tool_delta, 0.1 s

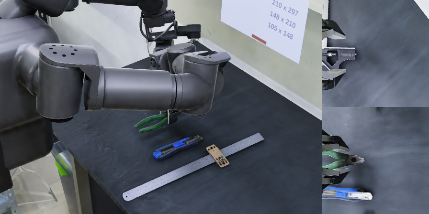R 22 968 1211, 1 100 0, 55 -1 -83, 39. L 31 953 1433, 18 98 -1, -8 1 -100, 66. Camera 1020, 0 61 79, 100 0 0

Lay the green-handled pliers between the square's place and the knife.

R505498513501499503484 L500500500500500500501
